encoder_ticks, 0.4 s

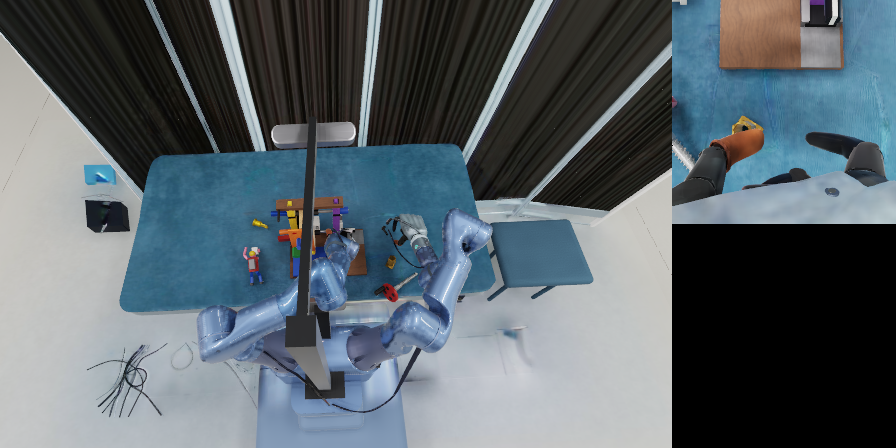R joints 65 -63 -25 -117 -33 76 3, 395 -257 135, 3 47 -88, 100 0 3, 34, tips 2 100 113, -8 128 135, -13 79 74, -29 85 66, -47 88 59. L joints -161 -108 52 -72 -45 -32 -209, 402 -21 151, 92 39 -9, -10 1 -99, 49, tips -1 96 121, 14 140 136, 23 76 91, 36 82 75, 55 87 71. Camera -157 -29 1265, 47 -2 -88, -5 -100 -1
2792,1329,1763,714,1674,2907,2086,34,2,100,113,-8,128,135,-13,79,74,-29,85,66,-47,88,59,212,824,2635,1233,1536,1678,-326,49,-1,96,121,14,140,136,23,76,91,36,82,75,55,87,71

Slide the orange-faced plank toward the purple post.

2792,1329,1763,714,1674,2907,2086,39,2,100,113,-8,128,135,-13,79,74,-29,85,66,-47,88,59,201,784,2653,1234,1524,1718,-367,56,-1,96,120,14,140,136,23,76,91,36,82,76,55,87,71
